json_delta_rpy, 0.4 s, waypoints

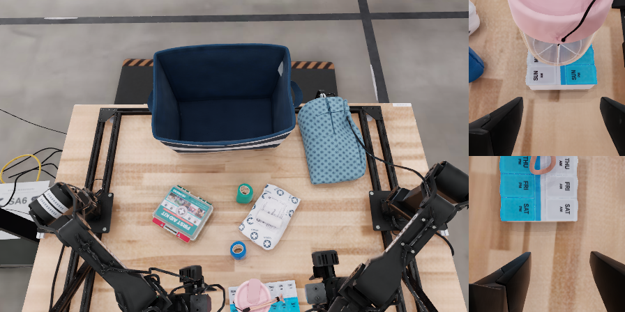R -228 -187 101, 7 33 -94, 99 10 11, 44. L -262 74 97, 8 -66 -74, -100 -8 -3, 58. Camera -286 7 1015, 43 1 -90, 0 -100 -1

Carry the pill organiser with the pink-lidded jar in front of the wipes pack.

{"done": true}
